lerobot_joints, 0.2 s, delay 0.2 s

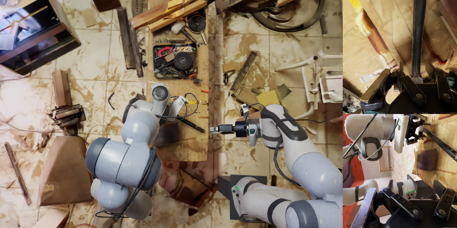R joints 2 -11 -1 -164 79 104 119, 291 -65 200, -6 95 -30, 0 -30 -95, 88. L joints -23 14 6 -148 -2 162 -78, 425 175 17, 0 1 -100, -88 47 0, 54. Camera 190 114 1316, 15 1 -99, 4 -100 0
{"right_j1.pos": 2.4, "right_j2.pos": -10.6, "right_j3.pos": -1.2, "right_j4.pos": -164.2, "right_j5.pos": 78.7, "right_j6.pos": 104.5, "right_j7.pos": 118.7, "right_grip.pos": 100, "left_j1.pos": -23.0, "left_j2.pos": 14.2, "left_j3.pos": 5.6, "left_j4.pos": -147.5, "left_j5.pos": -1.9, "left_j6.pos": 161.9, "left_j7.pos": -78.2, "left_grip.pos": 61}

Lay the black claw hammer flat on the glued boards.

{"right_j1.pos": 2.5, "right_j2.pos": -10.5, "right_j3.pos": -1.2, "right_j4.pos": -164.0, "right_j5.pos": 78.7, "right_j6.pos": 104.5, "right_j7.pos": 118.7, "right_grip.pos": 100, "left_j1.pos": -23.0, "left_j2.pos": 14.2, "left_j3.pos": 5.6, "left_j4.pos": -147.5, "left_j5.pos": -1.9, "left_j6.pos": 161.9, "left_j7.pos": -78.2, "left_grip.pos": 57}
